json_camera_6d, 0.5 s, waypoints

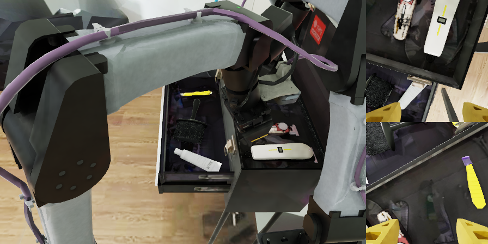R 201 -145 665, -26 58 77, 46 -63 63, 49. L 139 -1 513, 31 51 80, 29 75 -59, 52. Camera 563, 0 -62 -78
{"right": {"position": [0.201, -0.145, 0.665], "rotation": [-0.850, -0.517, 0.104, 0.459, -0.630, 0.626], "gripper": 0.049}, "left": {"position": [0.139, -0.001, 0.513], "rotation": [0.905, -0.418, -0.082, 0.293, 0.750, -0.593], "gripper": 0.052}}

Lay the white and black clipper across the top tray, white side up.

{"right": {"position": [0.237, -0.160, 0.764], "rotation": [-0.976, -0.216, -0.040, 0.144, -0.768, 0.624], "gripper": 0.049}, "left": {"position": [-0.003, -0.039, 0.479], "rotation": [0.641, -0.758, 0.121, 0.728, 0.550, -0.410], "gripper": 0.052}}
